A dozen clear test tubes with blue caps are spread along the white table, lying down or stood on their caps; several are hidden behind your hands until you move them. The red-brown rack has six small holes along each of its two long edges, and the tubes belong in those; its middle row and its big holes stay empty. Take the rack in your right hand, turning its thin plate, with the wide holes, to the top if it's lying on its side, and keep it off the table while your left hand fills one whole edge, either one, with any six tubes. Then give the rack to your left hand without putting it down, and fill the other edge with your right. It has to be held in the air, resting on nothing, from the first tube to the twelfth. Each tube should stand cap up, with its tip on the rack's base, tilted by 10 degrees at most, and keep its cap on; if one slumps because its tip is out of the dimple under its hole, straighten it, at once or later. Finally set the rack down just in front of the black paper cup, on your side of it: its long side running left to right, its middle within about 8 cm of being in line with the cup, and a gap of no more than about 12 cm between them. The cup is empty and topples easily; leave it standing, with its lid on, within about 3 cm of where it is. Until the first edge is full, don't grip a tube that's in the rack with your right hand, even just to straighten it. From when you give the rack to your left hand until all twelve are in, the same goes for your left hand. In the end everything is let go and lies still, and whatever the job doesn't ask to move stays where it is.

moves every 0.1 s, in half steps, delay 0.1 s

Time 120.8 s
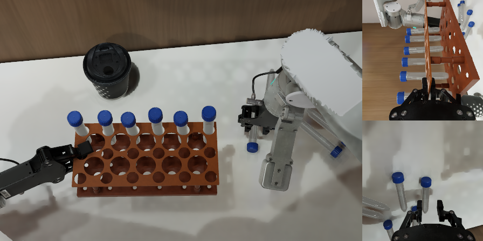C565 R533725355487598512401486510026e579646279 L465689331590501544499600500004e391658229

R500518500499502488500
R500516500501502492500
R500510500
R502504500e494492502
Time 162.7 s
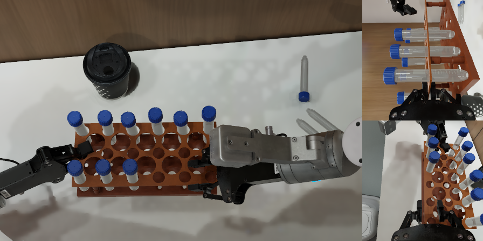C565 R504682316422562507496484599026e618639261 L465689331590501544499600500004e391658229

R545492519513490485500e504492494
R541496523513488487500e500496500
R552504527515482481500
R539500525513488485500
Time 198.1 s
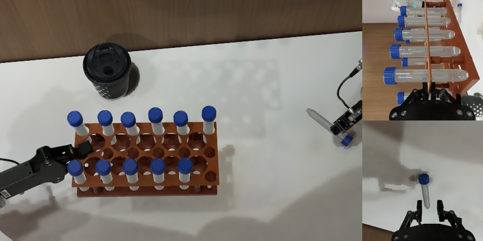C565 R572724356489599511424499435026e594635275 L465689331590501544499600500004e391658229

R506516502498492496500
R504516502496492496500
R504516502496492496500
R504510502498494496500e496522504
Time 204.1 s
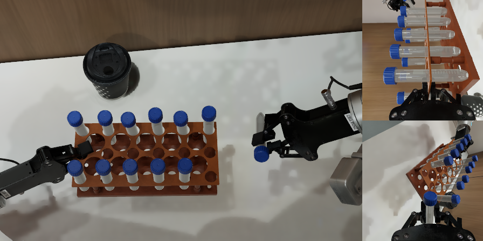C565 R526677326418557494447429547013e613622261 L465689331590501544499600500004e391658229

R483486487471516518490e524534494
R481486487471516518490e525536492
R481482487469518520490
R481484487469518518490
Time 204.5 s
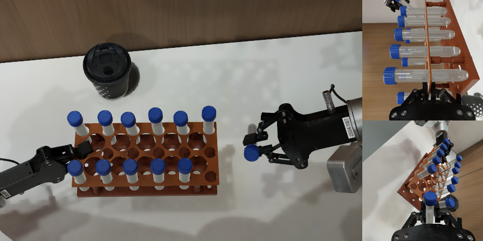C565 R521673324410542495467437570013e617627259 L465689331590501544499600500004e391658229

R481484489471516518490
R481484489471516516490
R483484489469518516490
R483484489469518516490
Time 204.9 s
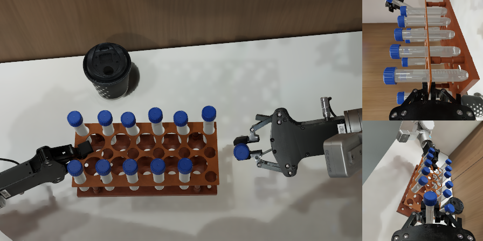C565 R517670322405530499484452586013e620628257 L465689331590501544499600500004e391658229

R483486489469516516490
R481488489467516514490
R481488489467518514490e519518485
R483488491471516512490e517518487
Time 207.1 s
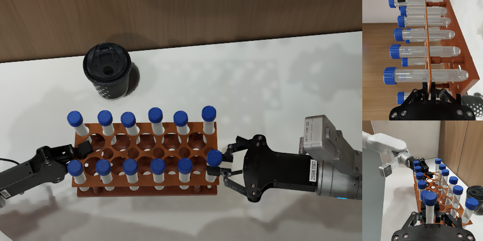C565 R509675319402514515515499599013e624636255 L465689331590501544499600500004e391658229

R500520500
R500520500
R498516500
R498516500
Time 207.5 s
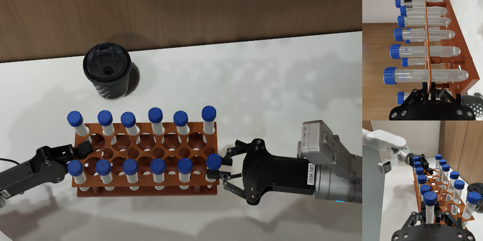C565 R509678319402514515515499599013e623637256 L465689331590501544499600500004e391658229

R500516500
R500518500
R500512500500500500514
R500506498500500500514
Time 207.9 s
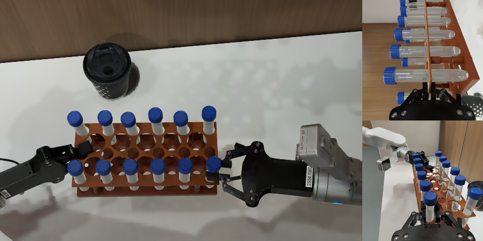C565 R509681319402514515515499599014e623638256 L465689331590501544499600500004e391658229

R500502500500500500512
hold
hold
hold
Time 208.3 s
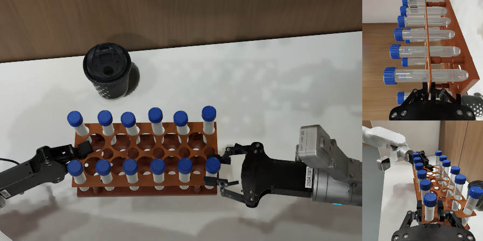C565 R509682319402514515515499599026e623638256 L465689331590501544499600500004e392659229

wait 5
R518500495
R541500493
R554496497 L492512507
R556492502 L483524517498498500497
R557490512 L474542526498494502497
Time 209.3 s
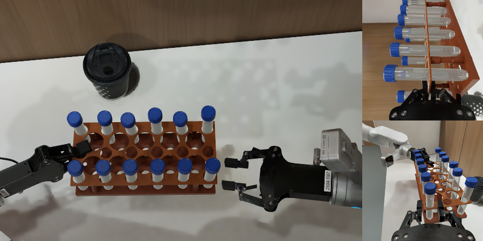C565 R518682317402514515515500599026e627638252 L463690333589501545499600500004e393660230

R557490520 L468554532500492502497
R533492516 L481538521
R529490522 L483540519498496502497
R534488526 L476548525498496502497
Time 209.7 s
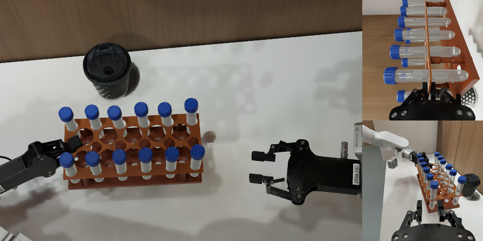C565 R525681320402514515515500599026e629639249 L458698337588502548498600500004e395663234

R528488526e504510496 L479546519
R511492511e504510496 L485540515498496502497
L487538513500494502497
L489540511
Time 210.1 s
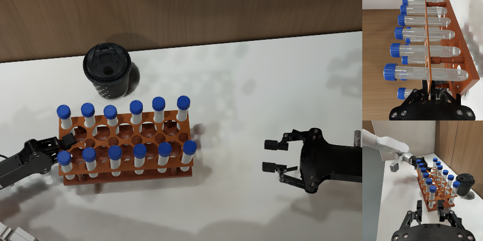C565 R529679323402513515515499599026e629640249 L454707342586503551497600499004e399666238

L492534507
L496520504
L498518502498498500497
L500518502
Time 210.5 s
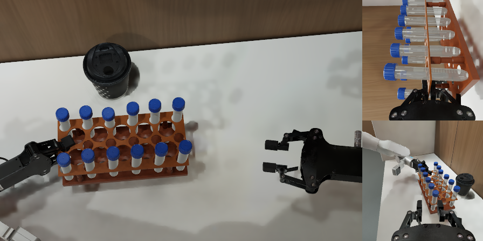C565 R530679323402514515515499599026e629640249 L453711343585504552497600499004e402669240

L500518502500498500497
L500518500
L498518500498498502497
L498518500
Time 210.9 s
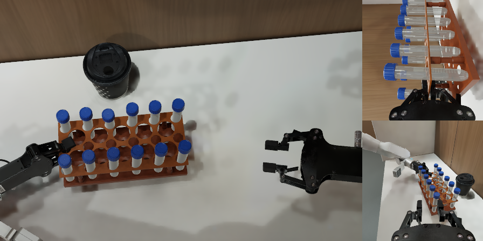C565 R530679323402514515515499599026e629640249 L452714343585504553496600499004e403670240

L498512502
L500508500
L502506498
L502504498
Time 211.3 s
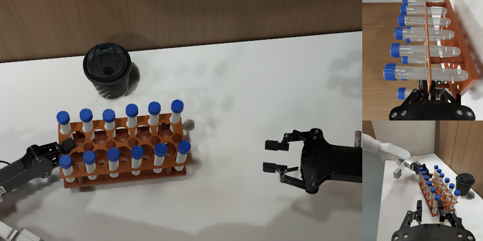C565 R530679323402514515515499599026e629640249 L452716343584504554496600498004e404671241

hold
hold
L500516498
L500526500
L500522500
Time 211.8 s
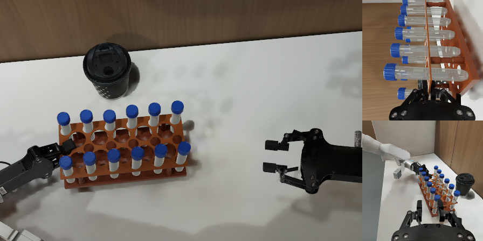C565 R530679323402514515515499599026e629640249 L452717343584504554496600498004e405672241

L500518500
L500518500
L502520498
L500516498
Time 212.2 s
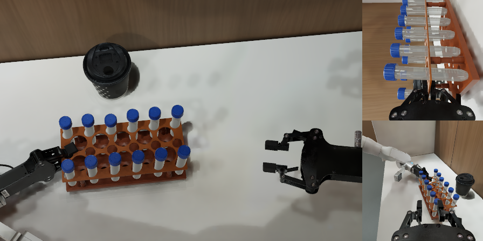C565 R530679323402514515515499599026e629640249 L452721343584504554496600498004e407674243

L500516500
L500516500
L502514498
L500514498
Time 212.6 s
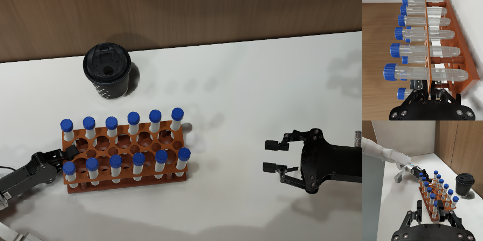C565 R530679323402514515515499599026e629640249 L452723343584504554496600498004e410676244

L500512498500500502523
L500510498500500502523
L500508498500500502518
L500508498
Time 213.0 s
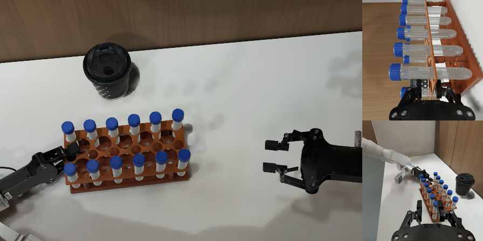C565 R530679323402514515515499599026e629640249 L452724344584503554497600499025e411676244

L500510498
L500510496
L500506498
hold
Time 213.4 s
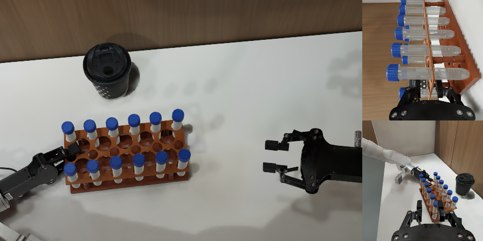C565 R530679323402514515515499599026e629640249 L452725343584504554496600499025e411676244

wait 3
L483500489
L467500480
L450498469
L444498462
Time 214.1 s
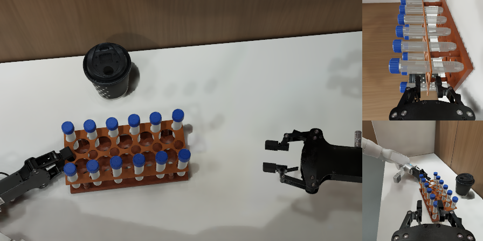C565 R530679323402514515515499599026e629640249 L448725341584504554496600499025e408676243

L463500476
L469482478
L462462472
L455438477
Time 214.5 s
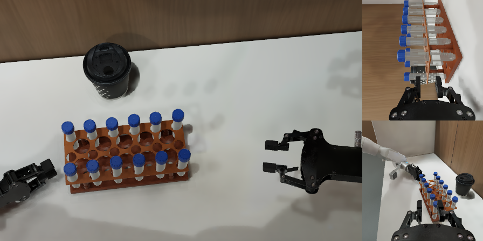C565 R530679323402514515515499599026e629640249 L440723335584505554496600498025e403673238

L471426484
L488448493
L498476500
L504494500
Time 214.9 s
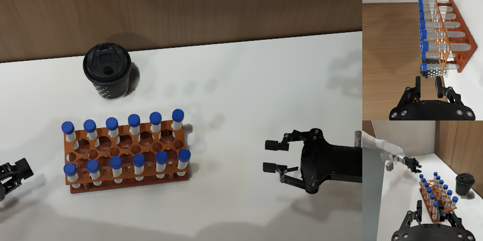C565 R530679323402514515515499599026e629640249 L434713331584505554495600498025e395666232

L500494502
L500494502
L500494502
L500494502
L500496502
hold
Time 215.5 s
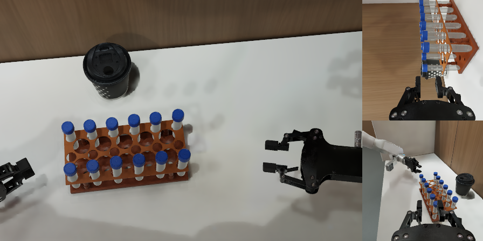C565 R530679323402514515515499599026e629640249 L434713332584505554496600498025e395666232

hold
hold
hold
hold
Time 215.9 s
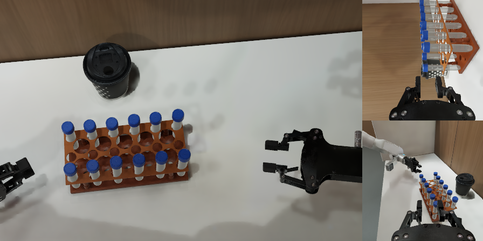C565 R530679323402514515515499599026e629640249 L434713332584504554496600499025e395666232

hold
hold
hold
hold
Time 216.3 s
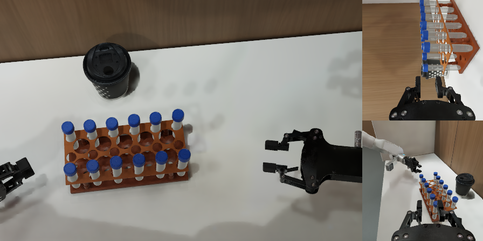C565 R530679323402514515515499599026e629640249 L434713332584504554496600499025e395666232

hold
hold
hold
hold
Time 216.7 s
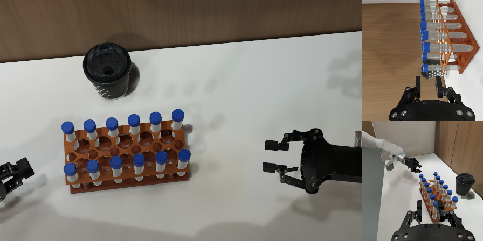C565 R530679323402514515515499599026e629640249 L434713332584504554496600499025e395666232

done
